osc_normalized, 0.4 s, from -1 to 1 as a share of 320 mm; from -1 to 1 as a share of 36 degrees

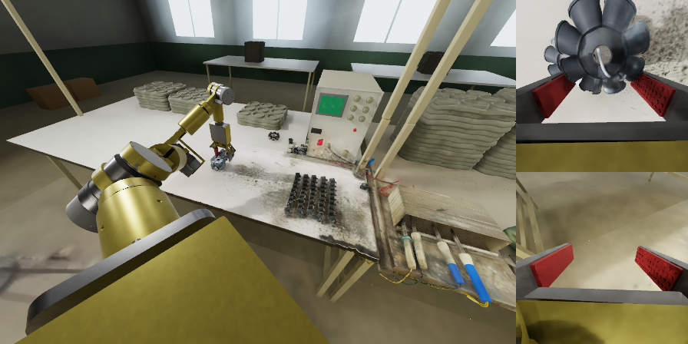R 575 -430 -282, 76 -1 -65, -2 -100 0, 83. L 399 763 91, 0 3 -100, 42 -91 -3, 76. Base. Head 50 40. Camera 37 45 651, 49 58 -64, 77 -64 1

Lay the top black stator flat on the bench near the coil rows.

[0.000, 0.000, 0.000, 0.000, 0.000, 0.000, -1.00, 0.173, -0.464, -0.090, 0.004, -0.004, -0.183, 0.17, 0.000, 0.000, 0.000, 0.000, 0.000]
